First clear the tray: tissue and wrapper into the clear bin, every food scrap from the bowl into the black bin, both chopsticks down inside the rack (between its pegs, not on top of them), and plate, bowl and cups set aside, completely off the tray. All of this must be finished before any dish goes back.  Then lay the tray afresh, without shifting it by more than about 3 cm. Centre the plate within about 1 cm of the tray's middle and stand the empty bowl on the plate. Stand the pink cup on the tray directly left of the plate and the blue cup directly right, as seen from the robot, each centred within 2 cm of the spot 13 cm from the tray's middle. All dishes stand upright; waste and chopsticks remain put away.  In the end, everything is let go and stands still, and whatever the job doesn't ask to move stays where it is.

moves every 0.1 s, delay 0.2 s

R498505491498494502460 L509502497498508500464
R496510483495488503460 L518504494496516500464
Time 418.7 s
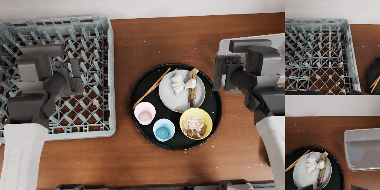C569 R553666323494569572600503505074 L432663320498568573600498505073

R499518472492482504470 L526505493495523500476
R501529462488479505492 L532507490493528501500
R501543453484475506510 L533511488491529502507
R497551448481472506500 L533516486489529502500
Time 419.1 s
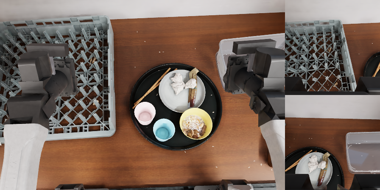C569 R554664321488567573599504513027 L436662320506567574600498494034

R493544456484476506500 L524519487489522502500
R491544460484476506500 L522521487488521502500
R493545462485477506500 L521521486489521502500
R495546464484480506500 L521519487489520502500
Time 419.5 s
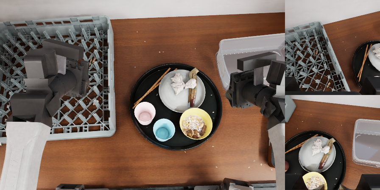C569 R557673312473573562595509530030 L445661319522568570596499471037

R498551463483482506500 L524519486489523503500
R499552463482484507500 L526519486489525503500
R500549464484486506500 L529520485490528504500
R499544466485489506500 L529522484490529504500
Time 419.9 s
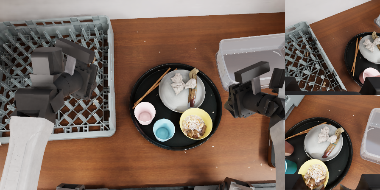C569 R558682306463577552589513545030 L451662318533570563589500454037

R497533473488491505500 L529522483490529504500
R496525479490494505500 L529521484490529504500
R495519483491496505500 L529521484490529505500
R493517483491497505500 L529521483491529505500
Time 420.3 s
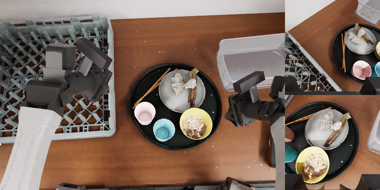C569 R561691301458580543584517551030 L460664317545573551574502432037

R493517483491498505500 L528523482491530506500
R492516483491499505500 L526523482491529506500
R492516483491499506500 L526523483491529506500
R492516483491499506500 L525523483492529506500
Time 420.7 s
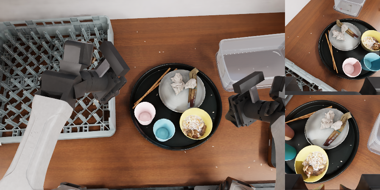C569 R561691301458581542584516553030 L469667315554576536552504415037

R492515484491499505500 L525523482492529506500
R493515484491499505500 L525524482493529506500
R493515484491499505500 L525524482493529506500
R493515484491499505500 L524525482493529506500
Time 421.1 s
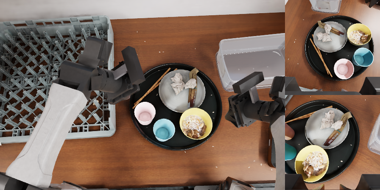C569 R561691301458581542583516553030 L479670313558579519524505403037

R493515484491499505500 L524525483493529507500
R493515484491499505500 L523525483494529507500
R493514485492499505500 L522526483494529507500
R495509488494500504500 L520526483494527507500
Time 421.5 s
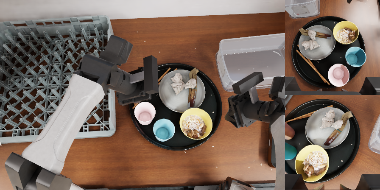C569 R561692300457581540583518553030 L487674311557582505500506400037

R497503494497500502500 L512522485494520506500
R499500498 L509522486495518507500
L507521487495517507500
L507521489496517508500
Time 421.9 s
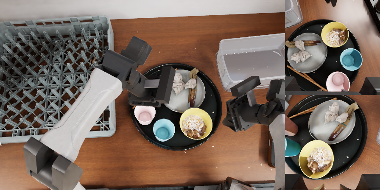C569 R560695297455582536582523552030 L495677310554584493477507403037

L506522490495514508500
L502521491495511508500
L500520492495509507500
L499518493496507507500
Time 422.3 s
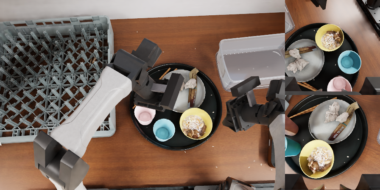C569 R559695296454582535582524552030 L499679308551585487463508407037

L500517493495506506500
L501517494495505506500
L499516494495504506500
L496517493495503506500
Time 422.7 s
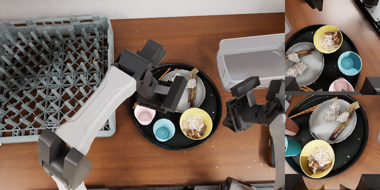C569 R559695296454582535582524552030 L502680308551585485458509410037

L495516493495503506500
L494516493495502506500
L494516493494502506500
L494516493494502506500
L494516493494502506500
L494516493494502506500
L494516493494502506500
L494516493494502506500
L495514494495502505500
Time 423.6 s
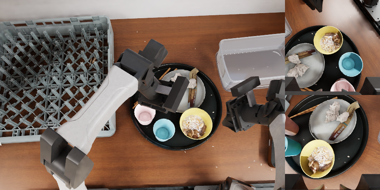C569 R559695296454582535582524552030 L502681308550585485457509410037

L496509495497501504500
L497503497
L498501497
L498501498
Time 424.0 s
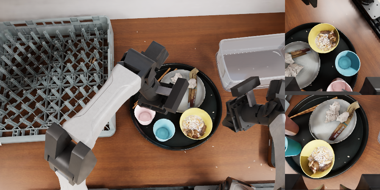C569 R559695296454582535582524552030 L501684307547586480456504410037

L499501498
L499501498
L499501498
L499501498
L498501498
L498501498
L498501499
L498501499
L498501499
L499501498
L499501499
R500499502502500500500 L508512498498497501500
R501497503503500499500 L516524498497493502500
R501497503503500499500 L524534492496494503500
R501497503503500499500 L529542489495496504500
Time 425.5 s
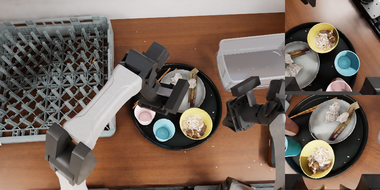C569 R559695296454582535582524552030 L502685307546587480455503411037

R501497503503500499500 L523534494496497503500
R501497503503500499500 L519529498498497502500
R501497503503500499500 L515525501499496501500
R501498503503500499500 L512525502500496500500
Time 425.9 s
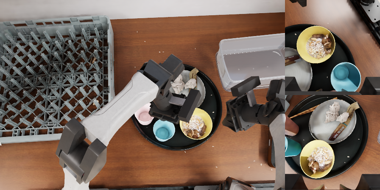C569 R559695296454582535582524552030 L509694301541588474454495411037

R501498503503500499500 L509527503500497500500
R501499503 L507528501
R501499503 L506527502
R501500503 L504527503501497499500
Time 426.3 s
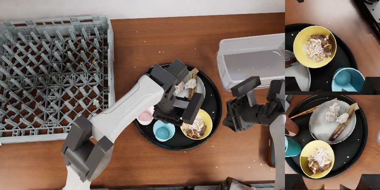C569 R559695296454581536582523552030 L511700300540588474455494411037

R500500502 L503527503501497499500
R500500502 L501526501500497500500
L500525499499497501500
L501519501499497500462
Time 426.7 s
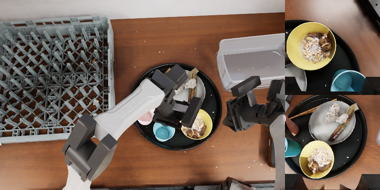C569 R560694297455581536582523552030 L511707299539588473455493411037

L502513502500497500462
L503509502501497499477
L502508502500497499495
L502508502500497499495
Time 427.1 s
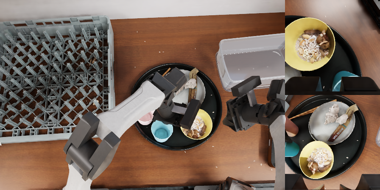C569 R560694297455581537582522552030 L511709299538588473455492411005

L502508501500497499495
R499502498 L502508501
R499502498 L502508501
R499502498 L502508501
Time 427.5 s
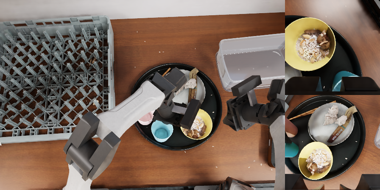C569 R560694298455581538582521552030 L511709299538588473455492411005

R499502498 L502508501
R499502498 L501507501
R499502498 L501507500
R498507510500503500500 L497493496498498501495
R497513522502505498500 L493480491497498502495
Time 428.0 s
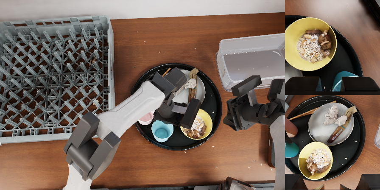C569 R560694298455581538582521552030 L511710299539588473456492410005

R497517531503507497500 L489468487496498504495
R491525529500505498500 L495455494498493502495
R487530524497504498500 L503445504502488499495
R488529517496503498500 L507448508505486497495
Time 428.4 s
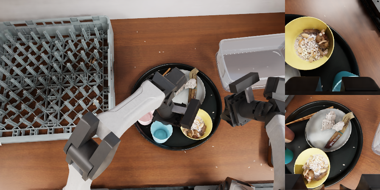C569 R558696303456579543583519552030 L510708298537588471457489410005

R490527512496502498500 L509450493507485495495
R493525510496502497500 L509453476507484494495
R496523507496502497500 L509460473507486493495
R497522504496502497500 L509475469506485493495
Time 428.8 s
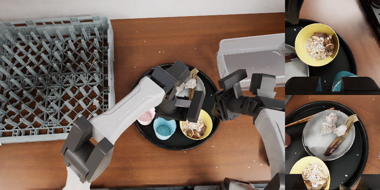C569 R553702308455579541583520552030 L511698299540589478467491406005

R499521502497503497500 L508490471505482494495
R499521501497503497500 L506500467503480496495
R499522500496502497500 L505503467503483496495
R500523499496502497500 L505503469503487496495
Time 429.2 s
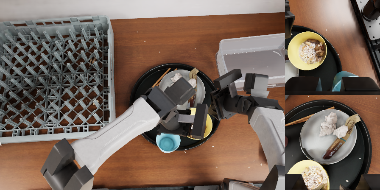C569 R551707310455579542583519553030 L512694284542590485479494402005

R501522499496502497500 L504500478503490495495
R500524497496502498500 L503500484502493497495
R499525496496502498500 L502501486502496498495
R498527492494502498500 L503497492502497497495
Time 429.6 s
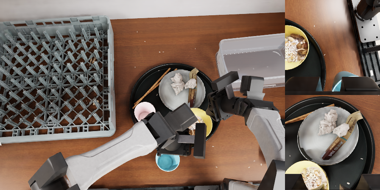C569 R550710310455579541583520553030 L511699273540591487485493401005

R498527489493501498500 L503494497502497496495
R499521492494501497471 L504489502503497495495
R501515495495502497471 L504489504503497494495
R502510497496502497484 L504489503503497494495
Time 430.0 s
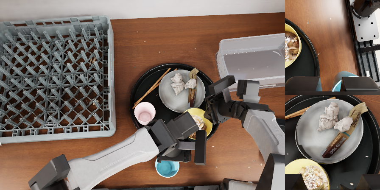C569 R549716308454580539583522552017 L510701270537592487486492401005

R503510498496502497500 L504489503503497494495
R503510498496502497500 L504489503502498494495
R503510498496502497500 L504488503502498495495
R503510498496502497499 L504488503502498495495
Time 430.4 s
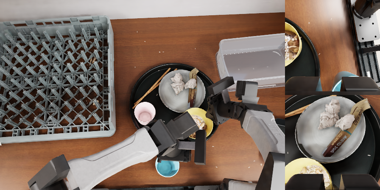C569 R549716307454580539582522552002 L510701270538592488487492401005

R503510498496502497499 L504488502502498495495
R503510498497502497499 L504488503502498495495
R502509497497501497499 L504489503502498495495
R502509497497500497499 L504488503502498495495
R502509497497500497499 L504488503502498495495
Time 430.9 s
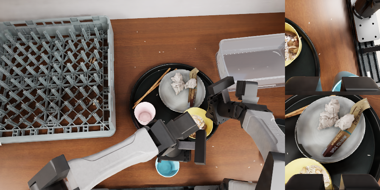C569 R549716308454580539583522551002 L510701270538592488487492401005

R501496489494500498499 L504488503502498495495
R500484480490500498499 L504489503502498495495
R500480478489500499499 L504489503502498495495
R501469481491500499499 L504489502502498495495
R500462487496499500499 L504490502502498495495
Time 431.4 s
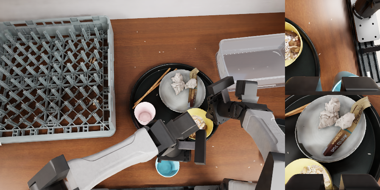C569 R549716306455582536583523550002 L510701270538592488487492401005

R500460492 L504491502502498495495
R500463495 L503491503502499495495
R500469495500499500499 L503492502502499496495
R500474495 L503493502502499496495
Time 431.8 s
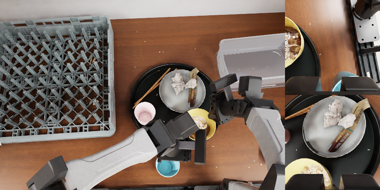C569 R549708305456583534584525549002 L511700270539591488487493401005

R500476495501499500499 L503493501502499496495
R500477497 L502493502502499496495
R500477499 L502493502502499496495
R500480499 L502493502501499496495
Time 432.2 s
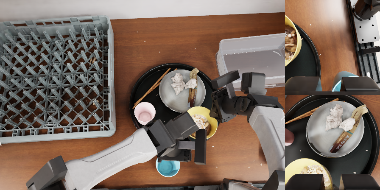C569 R549703305456583533584525549002 L511700270539591488487493401005

R500480500502499501499 L502493502501499496495
R500481500503498501499 L502493502501499497495
R500481501503498501499 L503493501501499497495
R499482500503498501499 L503493501501499497495
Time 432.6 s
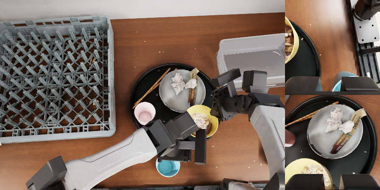C569 R549701305456583534584524549002 L511700270539591489487493401005

R498483499502498501499 L502493501501499496495
R498484498502498502499 L502493501501499497495
R498484498502498502499 L502493501501499497495
R498484498502498502499 L503494501501499497495
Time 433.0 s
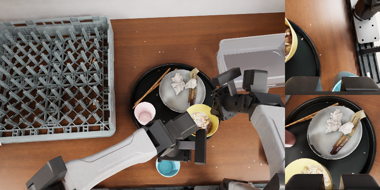C569 R549700306456583535583524550002 L511700270539591489487493401005

R498484498502498502499 L502493501501499497495
R498484498502498502499 L502493501501499496495
R498484499502498502499 L502493502501499497495
R498484499502499502499 L502493501501499497495
R498484499 L503493501501499497495
R498485498 L502493501501499497495
R498485499 L502493501501499497495
R498485499502498502499 L502493501501499497495
R498485498 L502493501501499497495
R498484499 L502493502501499496495
R498484498 L502493502501499497495
R498485498 L502494501501499497495
R498485498 L503495500501499497495
R498485498 L503495501501499497495
R498485498 L502495501501499497495
R498485498 L502495501501499497495
R498485498 L502495501501499497495
R498486499 L502495501501499497495
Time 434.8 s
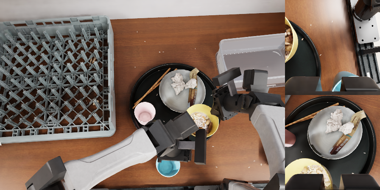C569 R549700306456583534583523551002 L511700270540591489488493401005

R498490499 L502495501501499497495
R498495498 L502496500
R498499498 L502498500
R499499498
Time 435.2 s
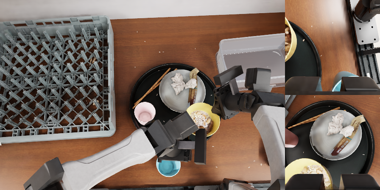C569 R549697306455582536582523552002 L511699270541590490488494401005

R499499499
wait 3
R508496489498497500499 L499506499499501501495
R518493478497494499499 L499510499499502503495
R531490478497496498499 L499509499499502503495
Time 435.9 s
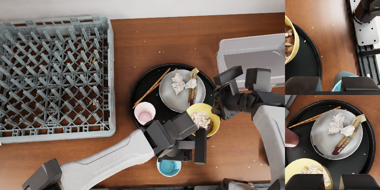C569 R549697305454582535582524552002 L512698270542590490488495401005

R537489481497498497499 L499508499499502502495
R537490485497499498499 L499508500499502502495
R537493488498499498499 L500514501
R537496488497500498499 L501519501
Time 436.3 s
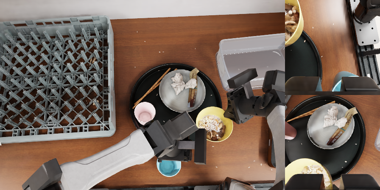C569 R560693301457583535583522551002 L512698270542590490488495401005

R538499488496500498499 L503524501499501502495
R525502491496499500499 L502522501
R527503492496501500499 L502521501499501503495
R530503493496504500499 L501519501499501503495
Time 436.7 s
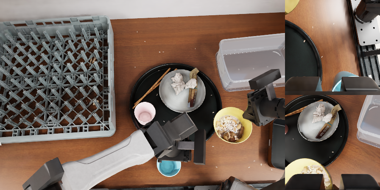C569 R574688299461584538586518548002 L512701270543590491488495401005

R539502494497507499499 L501520501499501503495
R532502496498506499499 L499519501499501503495
R532505494497504498499 L498520500499501503495
R534507491496503498499 L498519500499501503495
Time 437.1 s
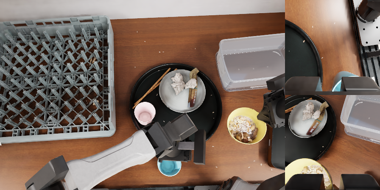C569 R585687298466585541589516542002 L512703271543590491488495401005

R541509488495503498499 L498520500499501504495
R534510489495502498499 L499518500498501504495
R533513489495501497499 L497518499498501504495
R535515488495501497499 L495519498498501504495
